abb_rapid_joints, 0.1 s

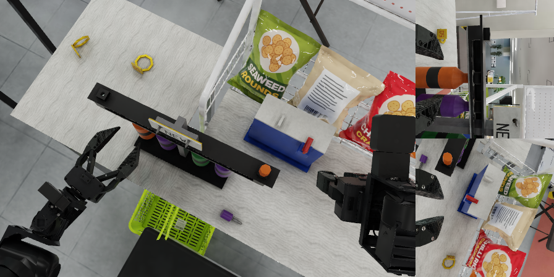R joints -75 -53 60 -119 -161 52 -88, 418 -124 298, 37 15 -91, 39 -92 1, 30. L joints 44 14 10 -106 20 -30 -17, 337 299 118, 98 -19 -2, -19 -98 0, 61. Camera 208 27 975, 23 12 -96, 46 -89 0
T_ROB_R: MoveAbsJ [-75.3,-52.7,59.9,-119.0,-160.6,51.9,-88.5], vmax, fine, tool0;
T_ROB_R: g_MoveTo 30.2;
T_ROB_L: MoveAbsJ [43.9,14.5,9.6,-106.3,20.2,-29.7,-17.0], vmax, fine, tool0;
T_ROB_L: g_MoveTo 61.4;

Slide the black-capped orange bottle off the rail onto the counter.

T_ROB_R: g_MoveTo 29.4;
T_ROB_L: MoveAbsJ [44.2,15.7,9.1,-106.4,20.6,-29.9,-16.3], vmax, fine, tool0;
T_ROB_L: g_MoveTo 62.2;
